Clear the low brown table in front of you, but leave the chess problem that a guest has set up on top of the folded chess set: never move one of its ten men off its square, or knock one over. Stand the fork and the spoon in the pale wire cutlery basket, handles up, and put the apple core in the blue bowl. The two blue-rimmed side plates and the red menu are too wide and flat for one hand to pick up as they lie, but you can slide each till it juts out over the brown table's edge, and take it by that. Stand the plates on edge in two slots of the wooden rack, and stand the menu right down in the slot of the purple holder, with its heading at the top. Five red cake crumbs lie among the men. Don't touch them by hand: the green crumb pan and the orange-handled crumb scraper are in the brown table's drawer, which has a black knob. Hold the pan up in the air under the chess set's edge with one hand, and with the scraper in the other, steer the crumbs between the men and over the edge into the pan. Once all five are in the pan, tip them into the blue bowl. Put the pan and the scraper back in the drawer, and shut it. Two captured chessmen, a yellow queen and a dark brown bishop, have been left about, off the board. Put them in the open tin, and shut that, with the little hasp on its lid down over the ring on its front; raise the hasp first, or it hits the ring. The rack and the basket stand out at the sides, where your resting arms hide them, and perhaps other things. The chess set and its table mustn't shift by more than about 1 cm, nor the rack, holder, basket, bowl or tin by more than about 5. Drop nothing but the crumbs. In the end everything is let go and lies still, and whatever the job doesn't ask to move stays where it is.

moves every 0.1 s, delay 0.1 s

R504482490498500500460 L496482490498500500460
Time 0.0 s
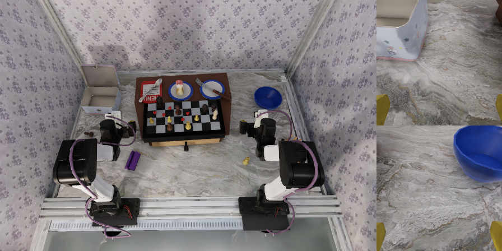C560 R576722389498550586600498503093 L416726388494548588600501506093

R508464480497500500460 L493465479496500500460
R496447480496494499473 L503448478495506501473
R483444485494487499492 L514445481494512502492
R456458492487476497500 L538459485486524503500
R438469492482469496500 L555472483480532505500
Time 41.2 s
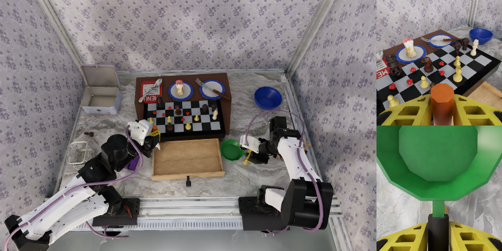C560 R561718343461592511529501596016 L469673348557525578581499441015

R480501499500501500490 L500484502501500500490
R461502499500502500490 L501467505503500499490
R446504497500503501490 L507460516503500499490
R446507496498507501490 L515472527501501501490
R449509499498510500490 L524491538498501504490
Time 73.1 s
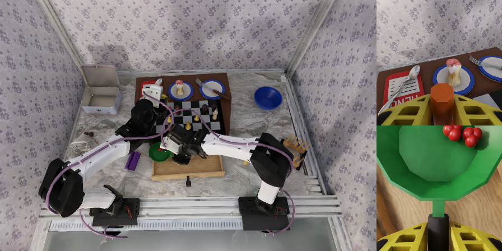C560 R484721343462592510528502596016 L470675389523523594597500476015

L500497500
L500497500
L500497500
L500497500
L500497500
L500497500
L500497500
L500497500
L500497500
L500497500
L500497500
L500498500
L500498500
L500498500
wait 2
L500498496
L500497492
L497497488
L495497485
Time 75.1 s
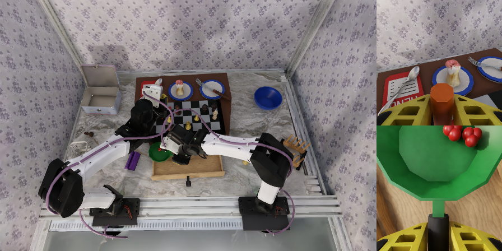C560 R484721343462592510528502596016 L470674389524522595597500476015

L494501483
L493505483
L493510483497498502490
L492512483496497502490
L493513483496497503490
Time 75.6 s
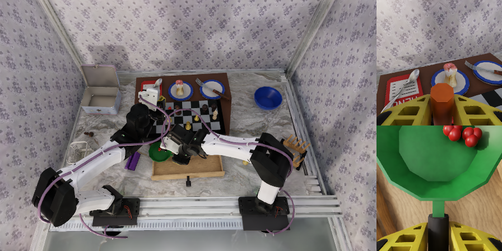C560 R484721343462592510528502596016 L469671384525518595597499475015

L492513483495497503490
L491513483495497503490
L491514483495497503490
L491515483495498503490
L492516483495498504490
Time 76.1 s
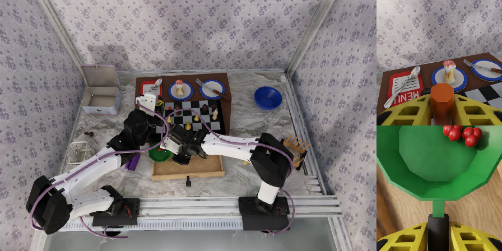C560 R484721343462592510528502596016 L468670378525517595597498475015

L492516483495498504490
L492515483495498504490
L491515484495498504490
L491515484494497504490
L491516484494497504490
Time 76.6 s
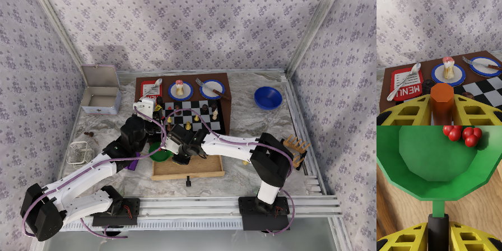C560 R484721343462592510528502596016 L467670372525516595597497475015

L492517483494498504490
L491518484494497505490
L491518484495497505490
L491518484495497505490
L490518484495497505490
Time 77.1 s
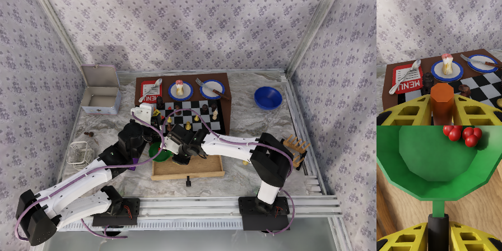C560 R484721343462592510528502596016 L466670366525517595597497475015

L490517484495497505490
L490517485495497505490
L490518485494497505490
L490518485494497506490
L491518486495497506490
